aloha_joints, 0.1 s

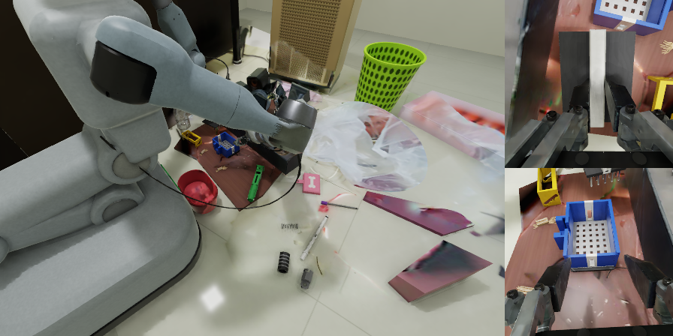R joints -5 63 -76 68 43 5 -31, 416 75 120, -4 75 -65, 100 6 0, 57. L joints -35 -56 140 -83 -75 -2 16, 420 310 114, 6 -20 -98, -96 -29 0, 15. Camera -97 -660 893, 43 53 -74, 77 -63 0
[-0.603, -0.982, 2.452, -1.446, -1.313, -0.038, 0.274, 0.15, -0.095, 1.104, -1.331, 1.178, 0.753, 0.094, -0.541, 0.56]

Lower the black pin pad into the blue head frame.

[-0.606, -1.036, 2.430, -1.489, -1.305, -0.012, 0.244, 0.00, -0.095, 1.104, -1.331, 1.178, 0.753, 0.094, -0.541, 0.55]
